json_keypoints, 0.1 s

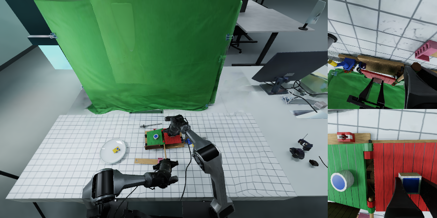R 423 -81 72, 16 9 -98, 14 -99 -7, 30. L 239 -39 68, 65 -5 -76, -14 97 -18, 12. Camera -58 -43 899, 65 2 -76, 2 -100 -1
{"right": {"points": [403.8, -91.5, 189.9, 419.5, -56.4, 73.5, 426.4, -105.7, 70.3]}, "left": {"points": [160.9, -32.8, 158.6, 236.7, -23.2, 64.7, 241.1, -54.6, 70.6]}}

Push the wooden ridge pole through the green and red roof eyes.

{"right": {"points": [403.8, -91.4, 189.9, 421.5, -71.0, 72.5, 424.3, -90.8, 71.3]}, "left": {"points": [183.8, -31.0, 158.1, 260.9, -26.6, 65.8, 263.6, -46.1, 69.3]}}
